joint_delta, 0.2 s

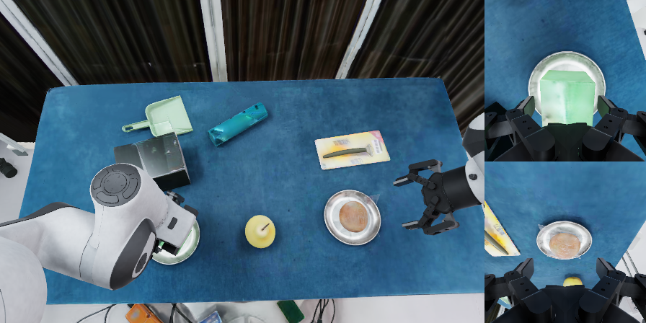R joints -35 1 6 -145 34 123 -10, 372 -347 124, -2 55 -84, -100 -3 0, 85. L joints -27 -7 14 -167 5 161 54, 329 171 68, 0 0 -100, -90 43 0, 85. Camera 175 -14 851, 38 2 -92, 0 -100 -2

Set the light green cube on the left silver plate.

L518402489503531398479501
